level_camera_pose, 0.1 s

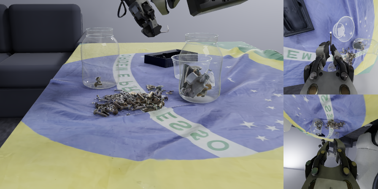R 35 22 535, -1 79 61, -93 21 -30, 13. L 46 135 1121, 56 82 -14, 40 -42 -81, 2. Camera 266, 0 29 96, 100 0 0
R509506384499579561407521470013 L511534530556582486540458419002

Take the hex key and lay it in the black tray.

R509506380499579561407521471015 L514537538552585491544464418000
